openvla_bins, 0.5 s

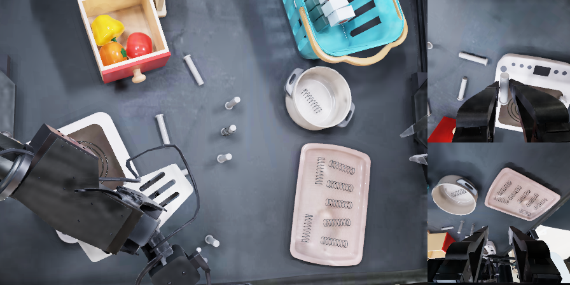R 309 5 627, -63 23 74, 31 95 -3, 32. L -107 88 592, -5 8 100, -81 58 -9, 10. Camera 715, 22 -10 -97

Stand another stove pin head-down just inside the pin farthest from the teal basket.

128 128 128 128 128 128 136 158 135 133 88 174 86 0
